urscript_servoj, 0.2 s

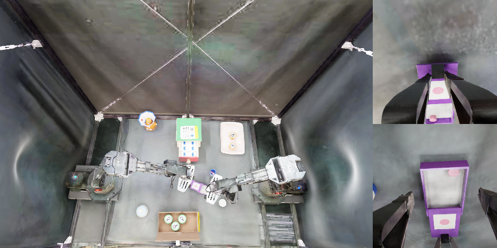R joints 8 6 35 -5 44 -148, -37 -125 38, 3 11 -99, -94 35 1, 70. L joints 3 28 5 -3 50 -155, 4 -16 31, -6 -16 -99, 93 -36 0, 14. Camera -212 17 1258, 43 -1 -90, 1 -100 1
servoj([0.1475, 0.1090, 0.6078, -0.0820, 0.7610, -2.5880]) # right
rq_move(12) # right
servoj([0.0549, 0.4923, 0.0788, -0.0581, 0.8651, -2.7057]) # left
rq_move(208) # left

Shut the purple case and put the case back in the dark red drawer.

servoj([0.1533, 0.1583, 0.6321, -0.0956, 0.6930, -2.5682]) # right
rq_move(13) # right
rq_move(255) # left
